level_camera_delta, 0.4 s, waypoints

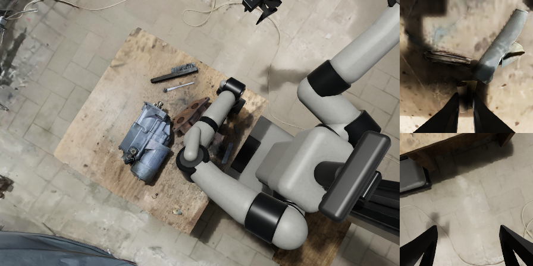R 191 840 488, -32 90 -28, -65 0 76, 61. L 119 1007 191, 2 100 0, -84 1 54, 14. Camera 1021, 0 100 7, 100 0 0

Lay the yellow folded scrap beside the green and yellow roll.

R500500500500500500501 L510458426500470501495
